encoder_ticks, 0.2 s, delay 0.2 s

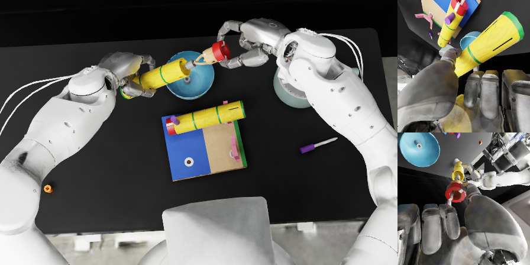R joints 86 -44 20 80 -71 24 -10, 579 -84 306, -1 68 -74, -100 3 4, 45, tips -59 -64 200, -56 -121 200, -30 -76 98, -10 -80 92, 9 -86 81. L joints 112 -34 -39 75 -52 -1 1, 576 107 183, -6 -44 -90, 100 -3 -5, 45, tips -49 70 195, -50 126 196, -25 80 96, -5 82 91, 13 87 82. Camera 124 27 1283, 26 -3 -96, -11 -99 0
3030,1543,2276,2958,1245,2321,1940,45,-59,-64,200,-56,-121,200,-30,-76,98,-10,-80,92,9,-86,81,3326,1659,1601,2901,1460,2034,2065,45,-49,70,195,-50,126,196,-25,80,96,-5,82,91,13,87,82

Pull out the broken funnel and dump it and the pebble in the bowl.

3034,1536,2279,2957,1249,2327,1945,37,-59,-64,200,-56,-121,200,-30,-76,98,-10,-80,92,9,-86,81,3321,1655,1597,2895,1456,2031,2074,37,-49,69,195,-50,126,196,-25,80,97,-5,82,91,13,87,82
